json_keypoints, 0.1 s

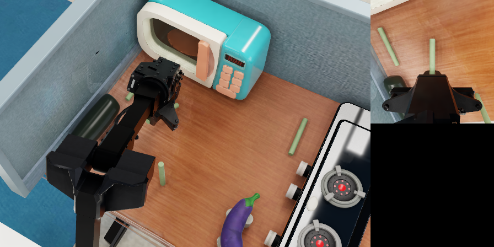R 359 125 53, 0 17 -99, -29 -94 -16, 9. Camera -11 -160 857, 42 25 -87, 51 -86 0
{"arm": {"points": [359.4, 104.5, 171.2, 363.0, 138.2, 55.2, 354.7, 111.1, 50.6]}}

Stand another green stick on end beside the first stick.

{"arm": {"points": [360.5, 92.8, 184.5, 353.8, 132.9, 71.1, 345.6, 112.8, 66.6]}}
